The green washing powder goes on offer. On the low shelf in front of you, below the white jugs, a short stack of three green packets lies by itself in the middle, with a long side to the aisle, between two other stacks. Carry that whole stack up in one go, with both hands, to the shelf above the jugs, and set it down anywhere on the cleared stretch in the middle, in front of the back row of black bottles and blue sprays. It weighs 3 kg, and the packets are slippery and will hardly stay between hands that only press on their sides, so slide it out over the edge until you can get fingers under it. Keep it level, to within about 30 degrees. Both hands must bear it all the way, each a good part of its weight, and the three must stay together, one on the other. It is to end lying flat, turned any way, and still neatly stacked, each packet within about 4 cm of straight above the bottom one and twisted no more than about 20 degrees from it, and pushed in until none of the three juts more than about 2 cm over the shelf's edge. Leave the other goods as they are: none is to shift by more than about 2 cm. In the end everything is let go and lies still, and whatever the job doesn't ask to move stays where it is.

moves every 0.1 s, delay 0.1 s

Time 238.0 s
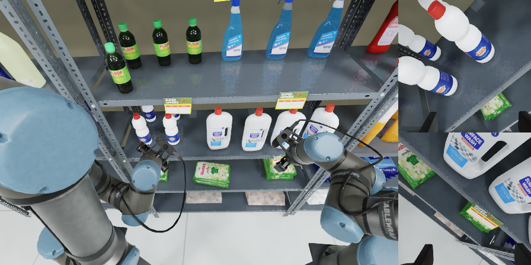C547 R580669368507585552573461555087 L446668378485564575570561462087

R493515501500497498500 L507515499501502503500
R493514501500496498500 L507514500501502503500
R493514501501496498500 L507515500502502503500
R493514501501496498500 L507515500501503503500
R493515501501497498500 L507515499501503503500
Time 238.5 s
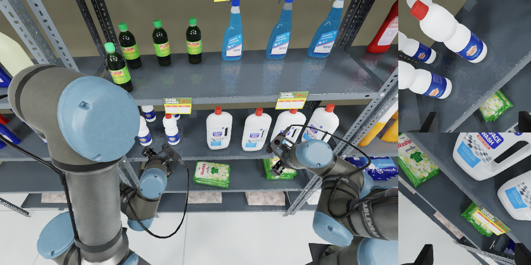C547 R577675369507585552569458559087 L449674378485562577566564461087

R493514501500497498500 L507514499501503504500
R493514501500497498500 L507515499502502503500
R493514501501496498500 L506515500501502503500
R493515501501496498500 L506515500501502503500
R493515501501497498500 L506515500501503504500
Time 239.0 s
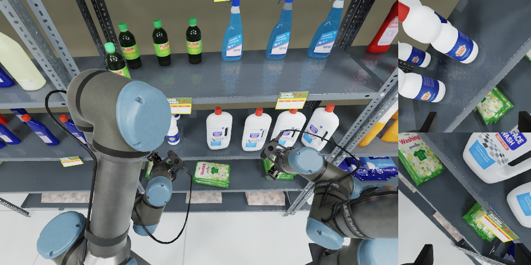C547 R574682369506584554564455562087 L452682377485560578561568459087

R493515501501497498500 L507515500502503503500
R493515501501497497500 L507515500501503503500
R494514501501496497500 L507515500501503503500
R493514502500497498500 L506515500501503503500
R493514502501497499500 L506515500501503503500
